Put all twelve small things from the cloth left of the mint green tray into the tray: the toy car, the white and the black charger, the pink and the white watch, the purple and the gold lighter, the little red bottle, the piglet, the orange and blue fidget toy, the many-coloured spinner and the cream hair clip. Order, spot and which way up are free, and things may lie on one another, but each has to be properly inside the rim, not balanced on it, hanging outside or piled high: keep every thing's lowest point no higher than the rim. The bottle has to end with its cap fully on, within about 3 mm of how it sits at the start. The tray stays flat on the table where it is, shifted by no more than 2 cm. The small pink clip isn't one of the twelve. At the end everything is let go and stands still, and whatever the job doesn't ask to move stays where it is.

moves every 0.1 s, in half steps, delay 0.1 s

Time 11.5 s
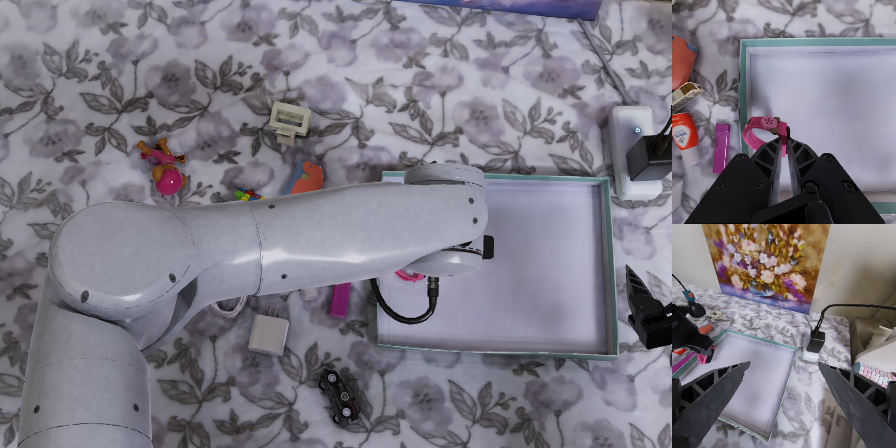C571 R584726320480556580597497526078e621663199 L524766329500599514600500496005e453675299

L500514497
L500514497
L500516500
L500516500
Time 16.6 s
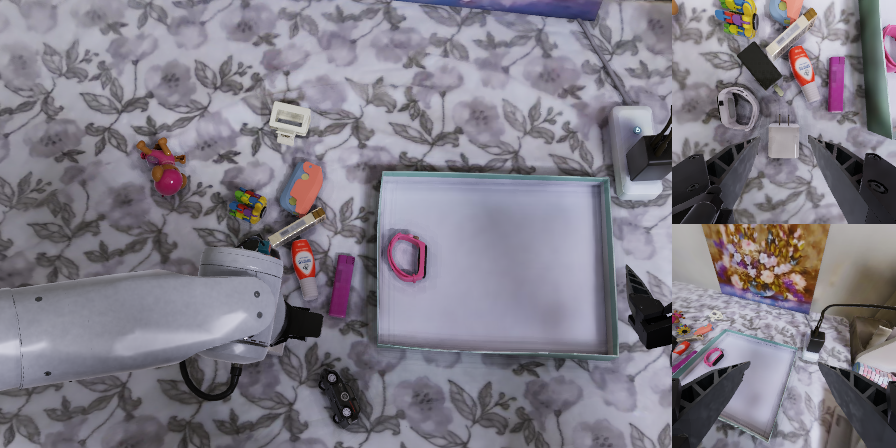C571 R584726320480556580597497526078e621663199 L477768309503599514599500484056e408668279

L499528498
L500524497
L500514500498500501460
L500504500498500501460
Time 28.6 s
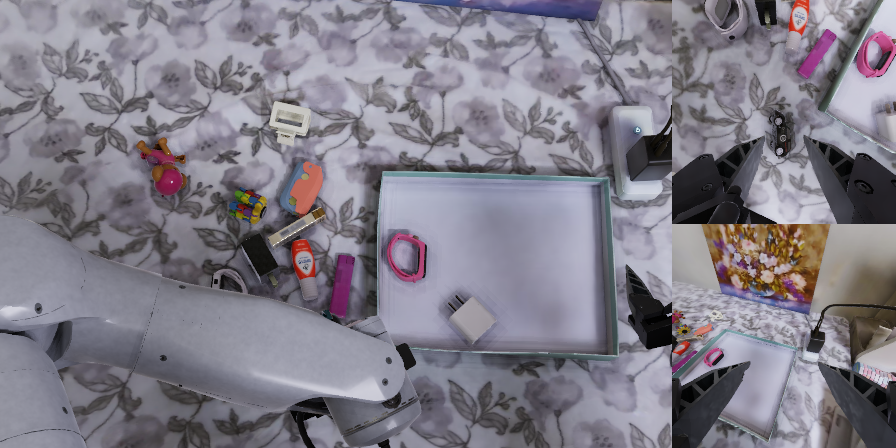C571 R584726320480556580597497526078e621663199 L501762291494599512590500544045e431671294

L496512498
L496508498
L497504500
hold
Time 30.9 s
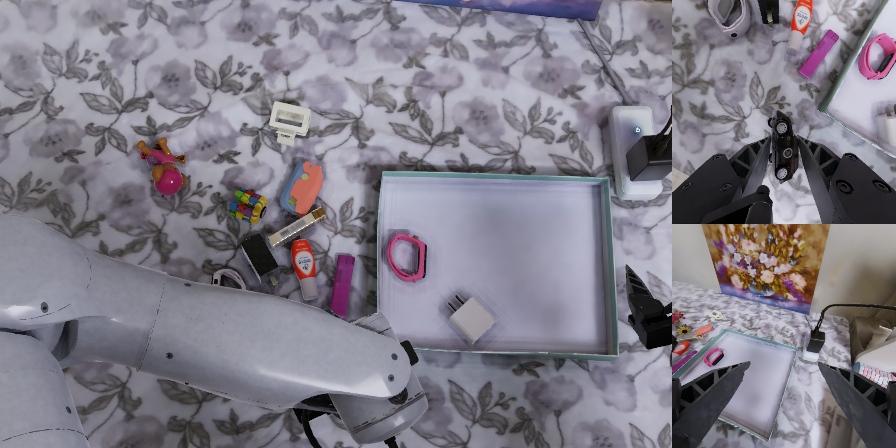C571 R584726320480556580597497526078e621663199 L502761291493599512588500547030e432671295

hold
hold
L513498520500506500490
L525498541500512500490
L531496558503512500490
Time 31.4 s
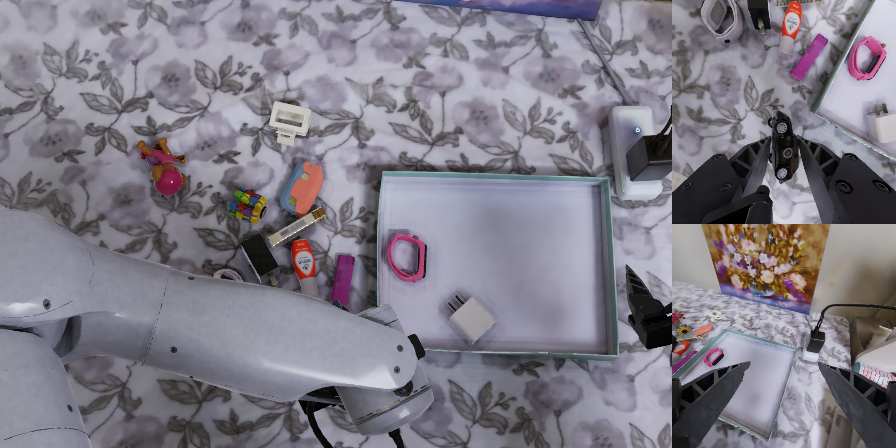C571 R584726320480556580597497526078e621663199 L504760294494599512590500543030e434670296

L532498556502512499490
L534498555500512500490
L532498556500512500490
L532496556502512499490
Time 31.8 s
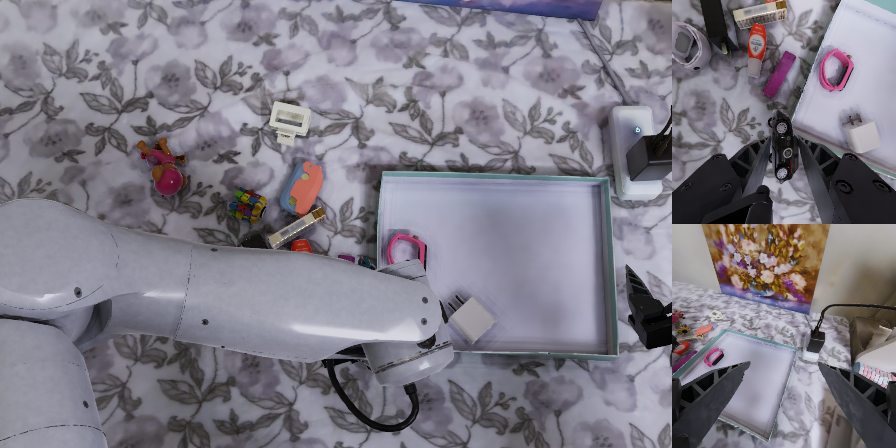C571 R584726320480556580597497526078e621663199 L510760304495599512594501534030e439669298

L531498558502512499490
L532498556502512499490
L532498556500512500490e528512503
L532496556500512500490e530514502
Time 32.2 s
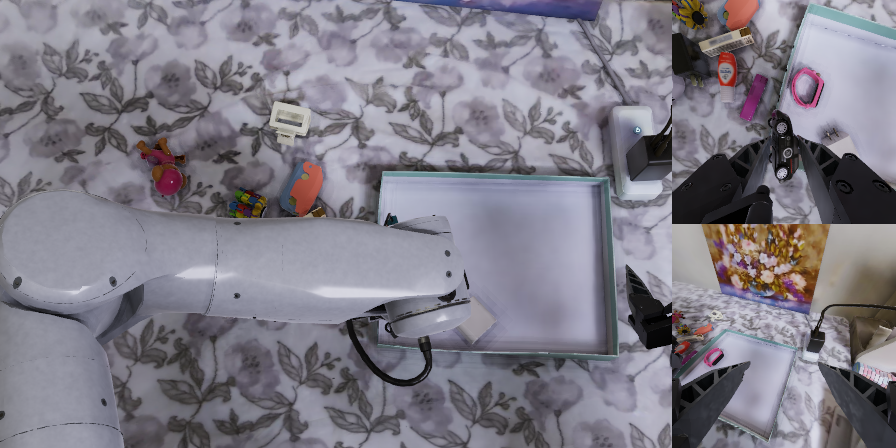C571 R584726320480556580597497526078e621663199 L516760316496599513597500524030e445669299

L532500553502510499490
L532500553502512499490
L532498553500512500490
L531496555500512500490
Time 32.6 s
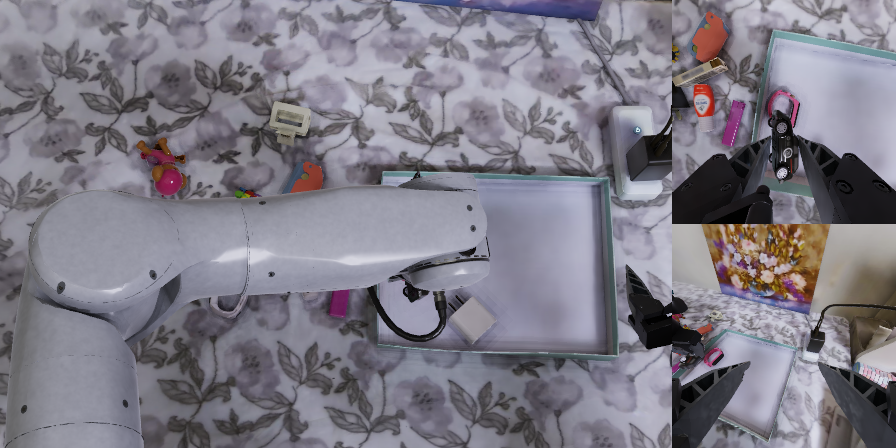C571 R584726320480556580597497526078e621663199 L522761326498599513599501514030e452670300

L534498555502512499490
L531498555502512499490e542514498
L531498555502512499490e545516495
L531506549499510498490
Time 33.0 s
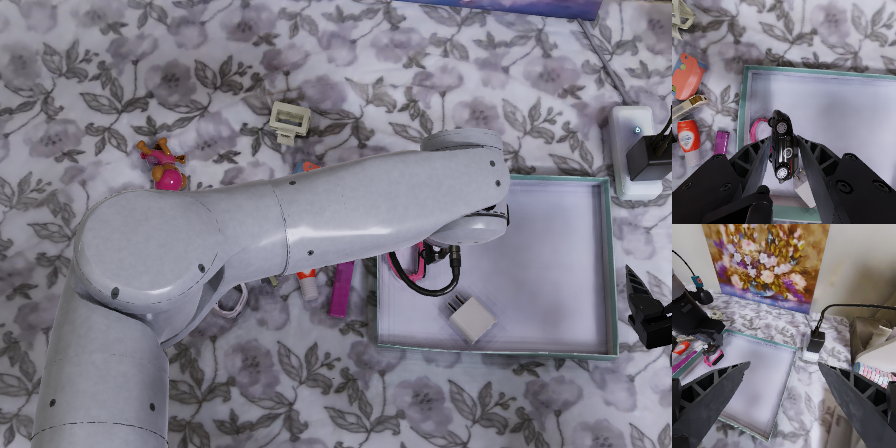C571 R584726320480556580597497526078e621663199 L528760337499599514600500504030e460671300

L531510549500512500490
L521526537500508500490
L511536520
L505536509
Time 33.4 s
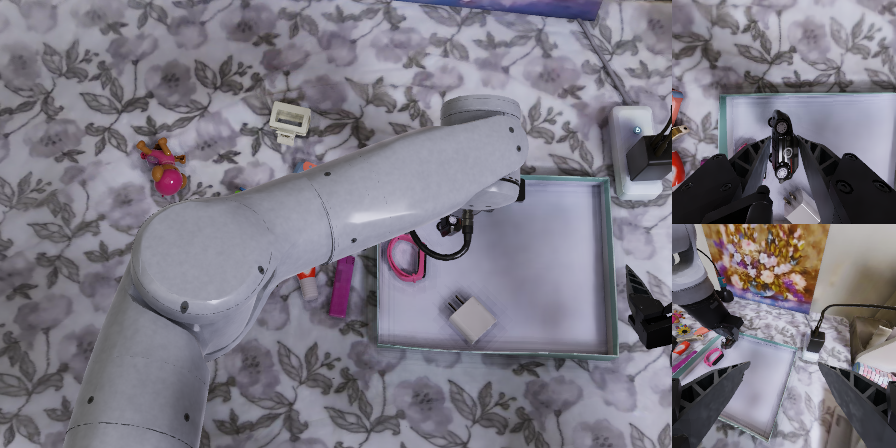C571 R584726320480556580597497526078e621663199 L534764346501599514600500496030e470673298

L502520503
L500518500
L498520501
L499520498
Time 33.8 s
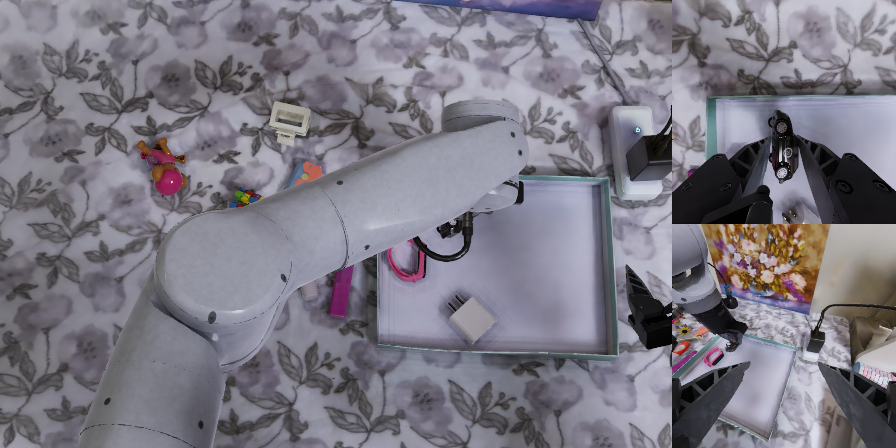C571 R584726320480556580597497526078e621663199 L534768347501599514600500497030e473676297

L500516500
L500514500
L498512501
L498512501
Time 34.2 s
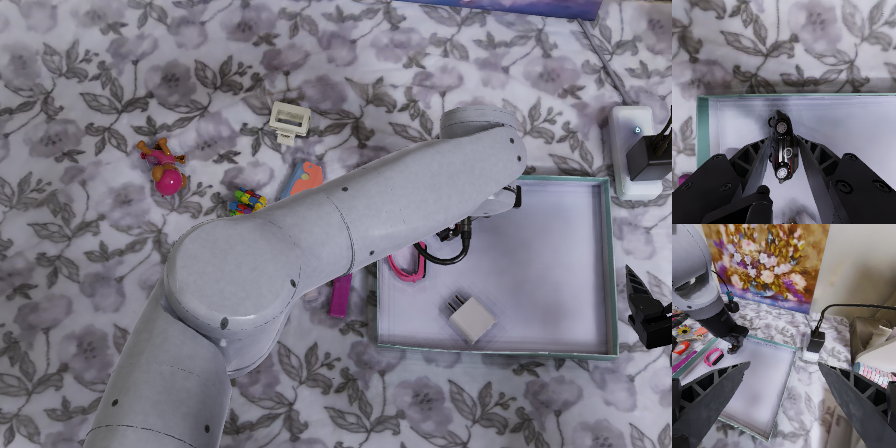C571 R584726320480556580597497526078e621663199 L534771347501599514600500497030e475677296

L500512500e502516493
L499510498e501514494
L503506495499500498514
L502500499500500500510
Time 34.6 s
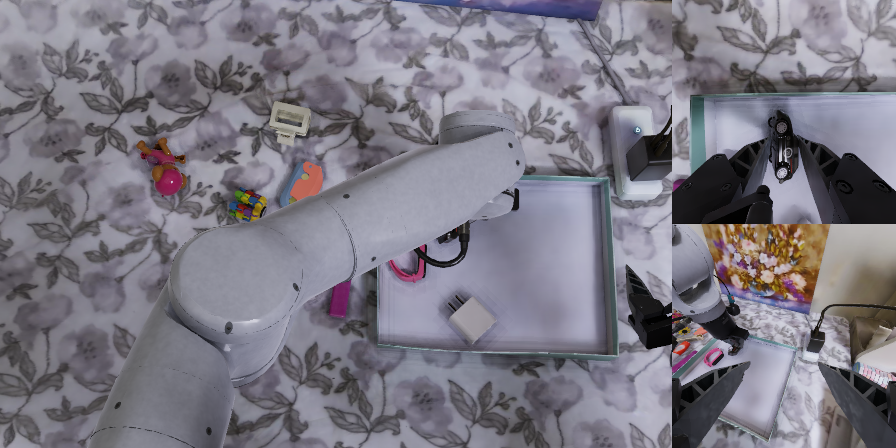C571 R584726320480556580597497526078e621663199 L534773347500599514600500496031e476679295

L500500500500500500507
hold
hold
hold
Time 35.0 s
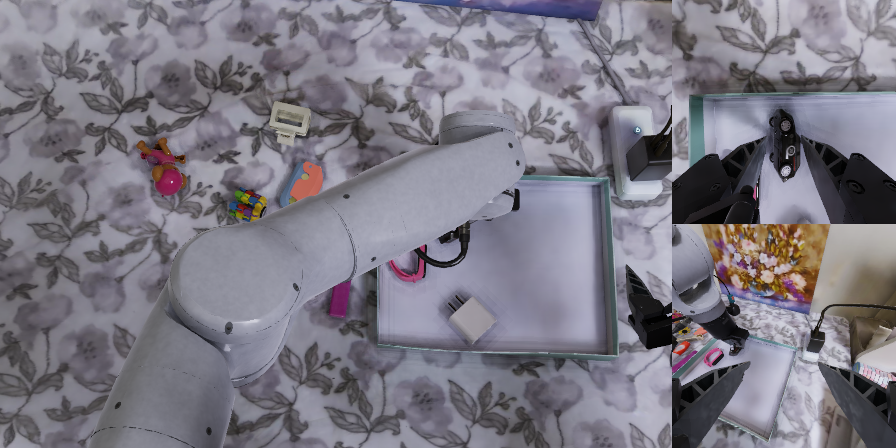C571 R584726320480556580597497526078e621663199 L534773347500599514600500496039e475679295

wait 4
L497458500
L496416498
L476422499502500499523
L456452489502500499523
L441482483500500500513
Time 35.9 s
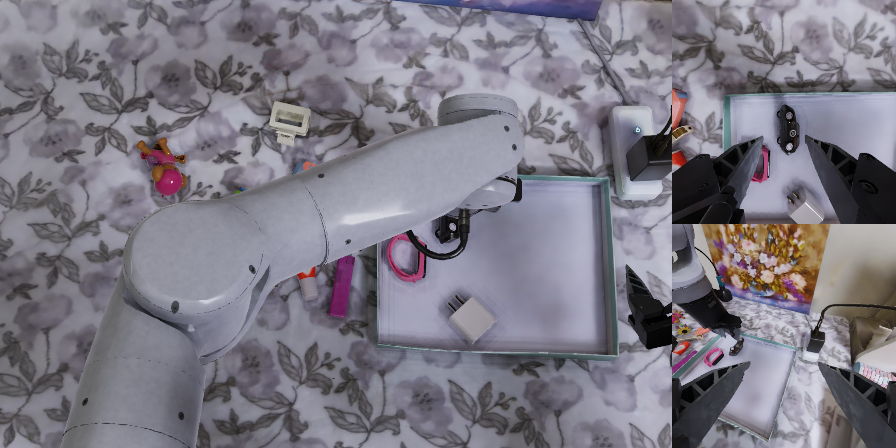C571 R584726320480556580597497526078e621663199 L531761345500599514600500496054e466674298

L443494484
L439500482e432508495
L439500482e433508492
L444502478
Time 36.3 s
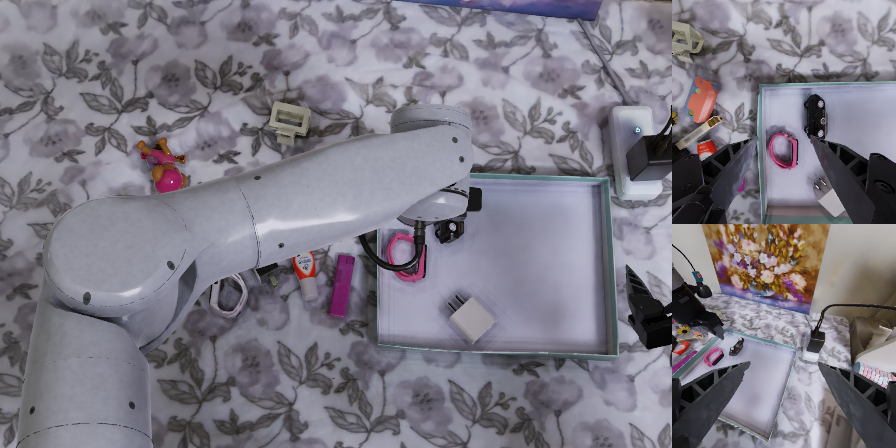C571 R584726320480556580597497526078e621663199 L519760341500599514600500495061e452673299

L443502479
L440502479
L440504479
L441504481
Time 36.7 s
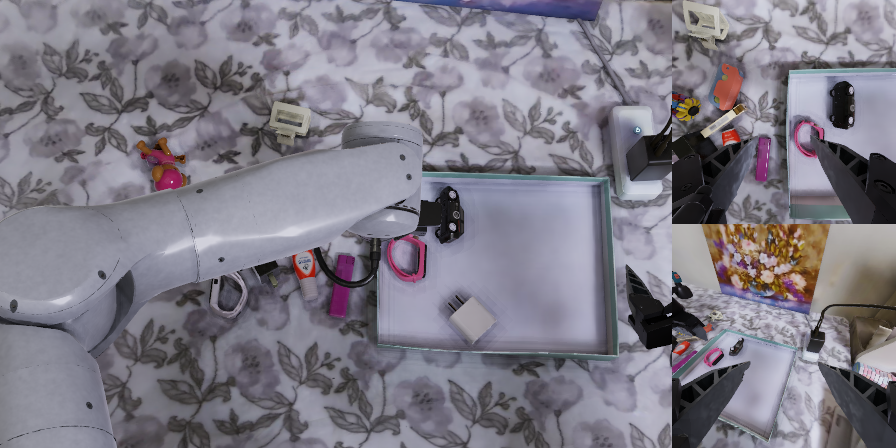C571 R584726320480556580597497526078e621663199 L508760337501599514600500496061e439673297

L440504479
L440502479
L440502479
L441502481
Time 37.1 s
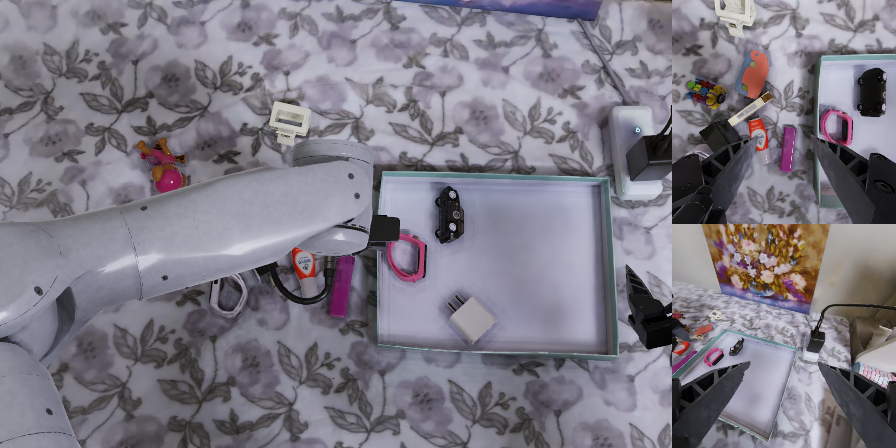C571 R584726320480556580597497526078e621663199 L496761333501599514600500496061e428672293

L439502482
L438502480
L440502479
L440502479
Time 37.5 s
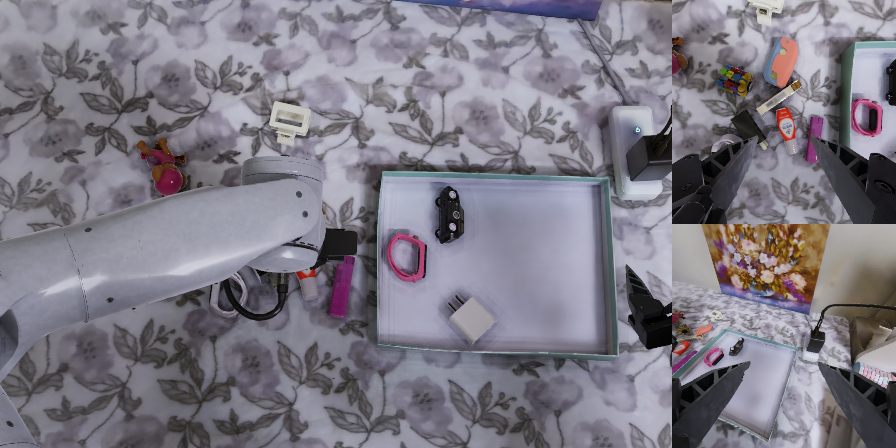C571 R584726320480556580597497526078e621663199 L485761329501599514600500496061e418670287

L441502481e453502461
L445502482e458504460
L455502482
L465502485
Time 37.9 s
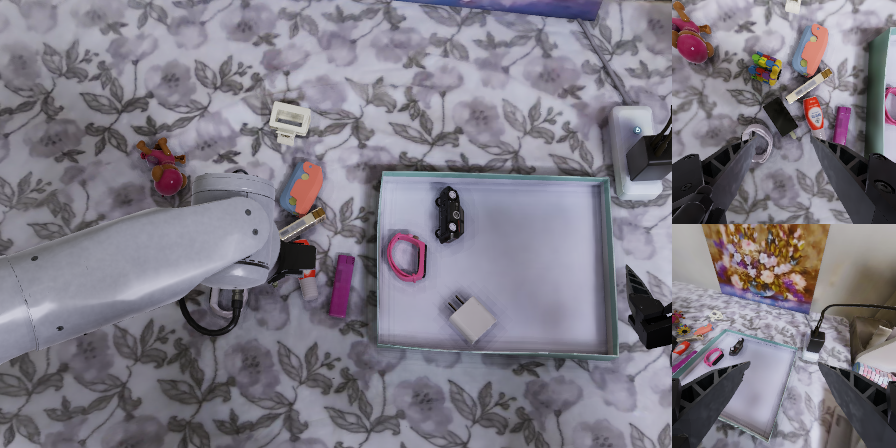C571 R584726320480556580597497526078e621663199 L473762325500599514600500496061e410670280

L478500492
L481502492
L482502494
L481502492
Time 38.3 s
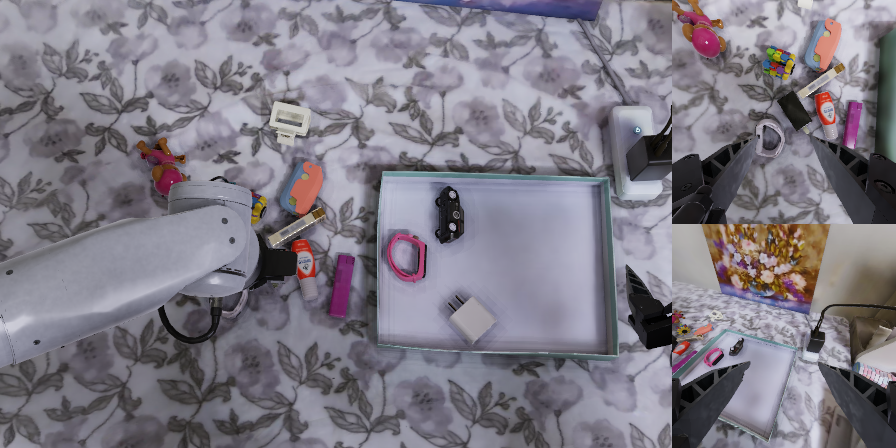C571 R584726320480556580597497526078e621663199 L469762324501599514600500496061e406669277

L484502492
L487502493
L488502494
L488502494
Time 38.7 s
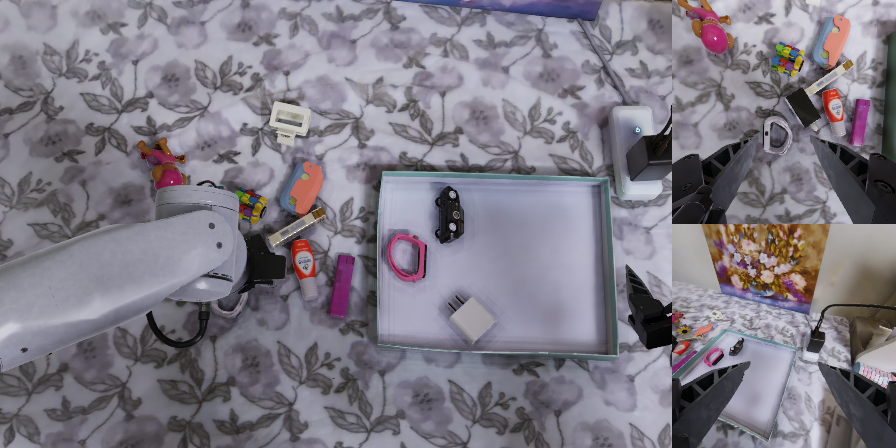C571 R584726320480556580597497526078e621663199 L466762323501599514600500496061e404668275

L487502493
L491502495
L495502497
hold
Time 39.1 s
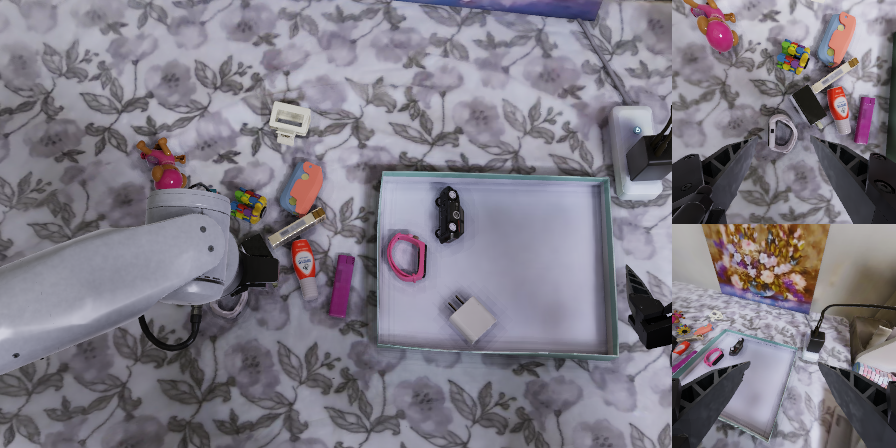C571 R584726320480556580597497526078e621663199 L464762322501599514600500496061e403668273

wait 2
L498520497
L498538497
L498542497
L499536498
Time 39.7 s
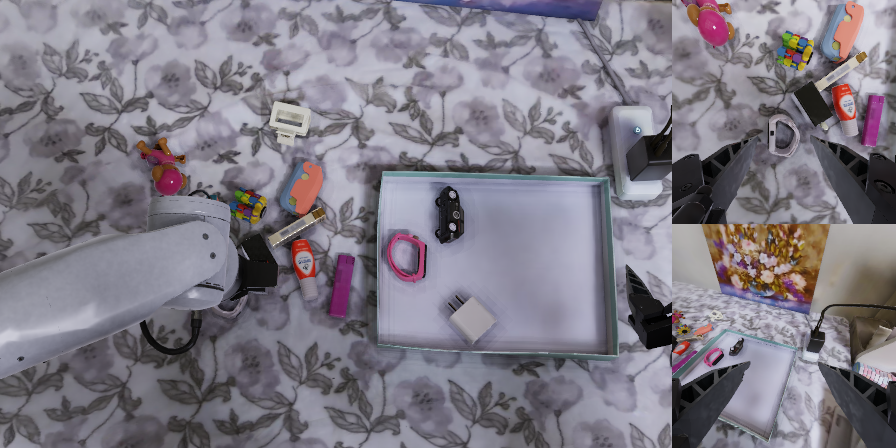C571 R584726320480556580597497526078e621663199 L464766322501599514600500496061e404670274

L500530500
L500526500
L500520500
L498518501
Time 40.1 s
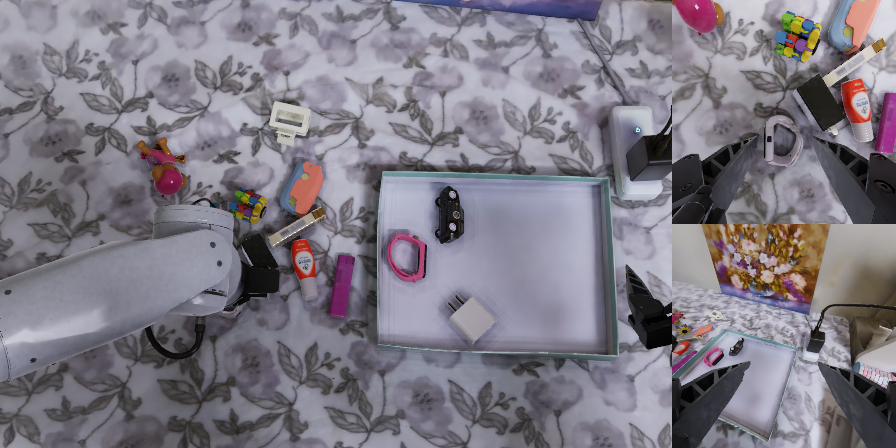C571 R584726320480556580597497526078e621663199 L464772321501599514600500496061e405672274

L498510501500498500460
L500504500500498500460
L500502500500500500460
L500500500500500500460
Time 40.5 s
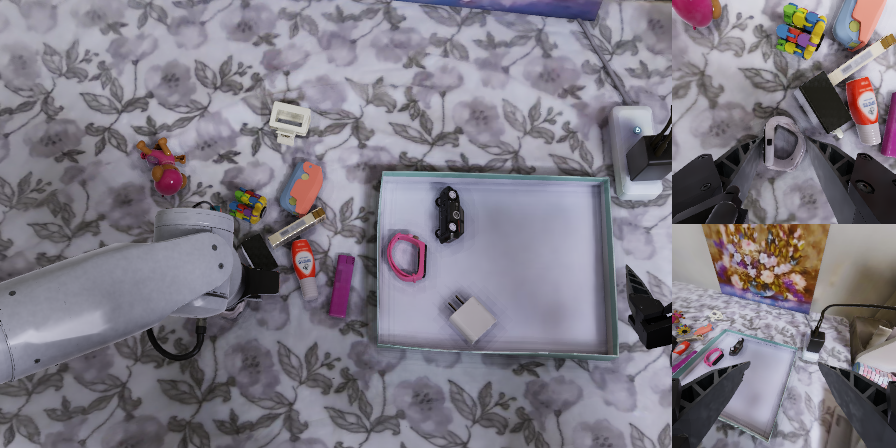C571 R584726320480556580597497526078e621663199 L464774322501599514600500496046e405673275

L500500500500500500460
L500500500500500500460
L500472500
L500442500
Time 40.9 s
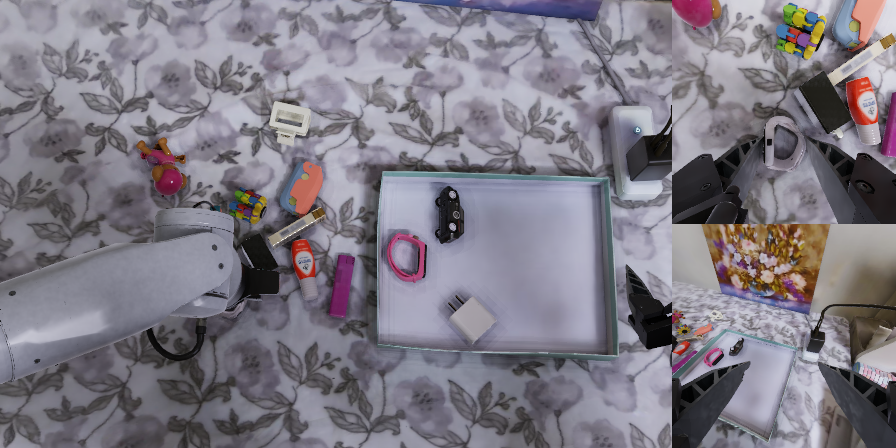C571 R584726320480556580597497526078e621663199 L464773321500599513600500496046e405672275

L513424510
L524422511e496490498
L520452509e499502498
L509484505
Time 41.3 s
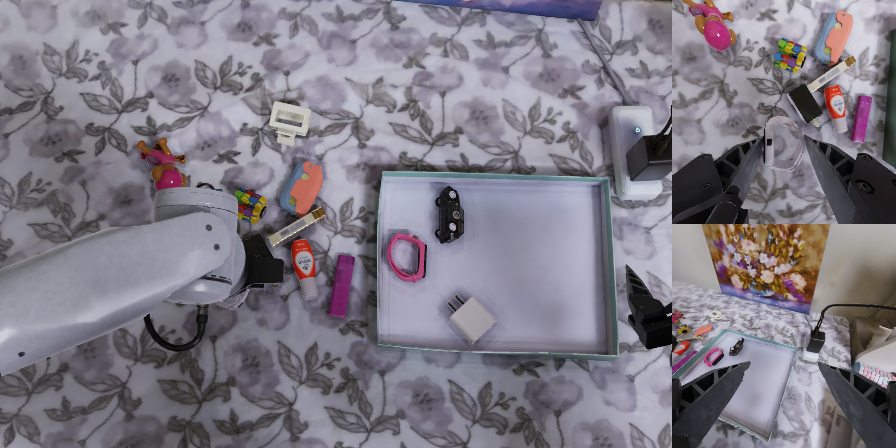C571 R584726320480556580597497526078e621663199 L466760322500599514600501496046e404669274

hold
hold
hold
L527498499500494500490
L553498496500490500490
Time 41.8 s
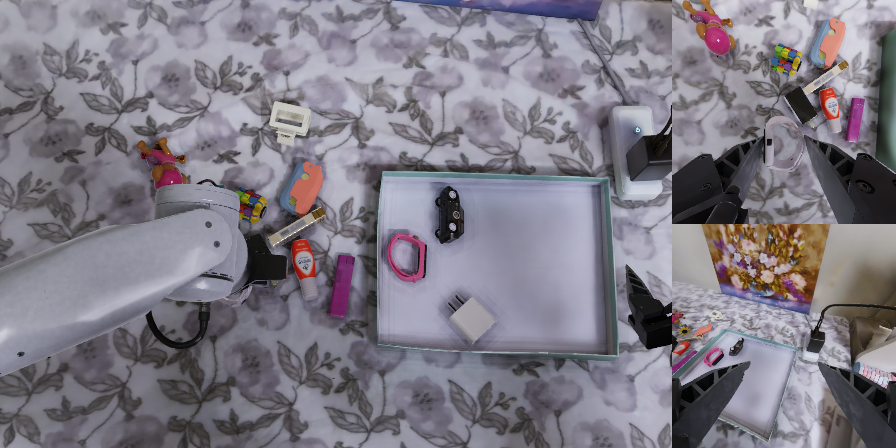C571 R584726320480556580597497526078e621663199 L467759322500599514600500497046e404670274

L569498494502492499490
L567500495500492500490
L567500495499490498490
L569500496502490499490
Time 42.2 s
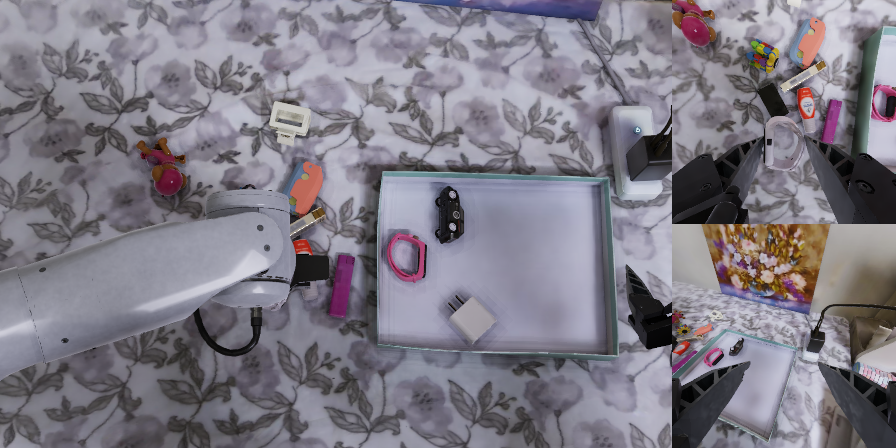C571 R584726320480556580597497526078e621663199 L480759321499599514600500505046e412673281

L567500495500492500490
L569500494499492498490
L567500498502490499490
L567500495500490500490
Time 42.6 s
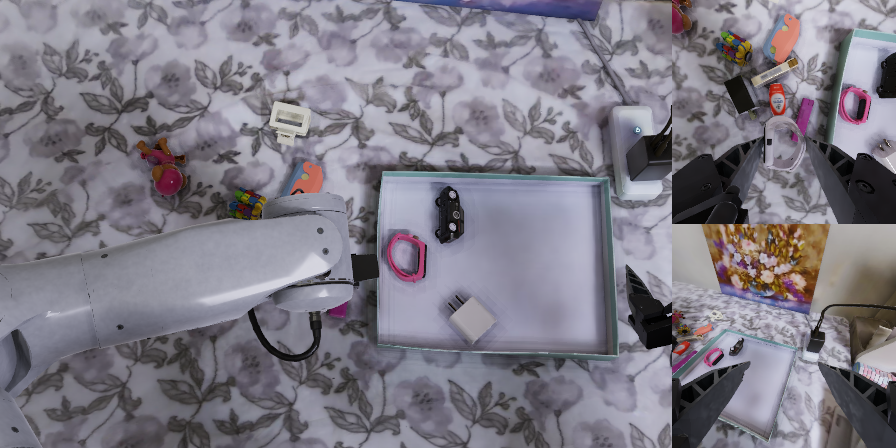C571 R584726320480556580597497526078e621663199 L493759320498599514599500513046e421677287

L566500493500490500490e559494535
L567500495500490500490e560488534
L564498500501492502490
L564498497500492500490
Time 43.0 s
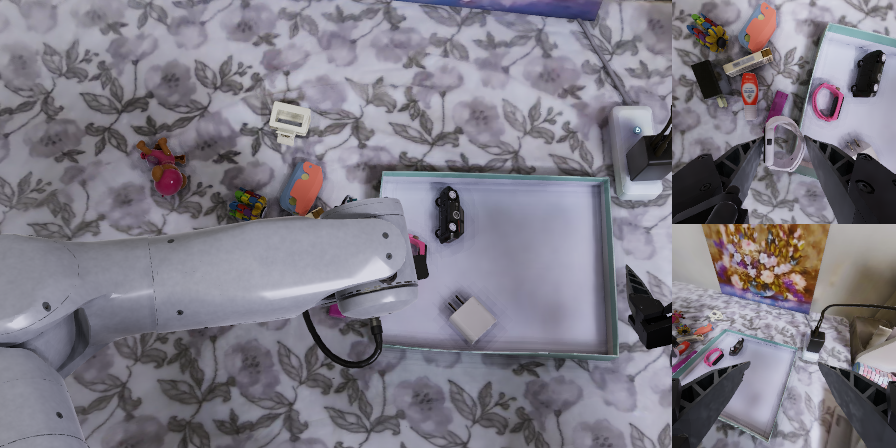C571 R584726320480556580597497526078e621663199 L506759318497599513598500521046e433677293

L565500494502490499490
L567500495502490499490e566488522
L567500495500490500490e569482522
L562498501501492502490
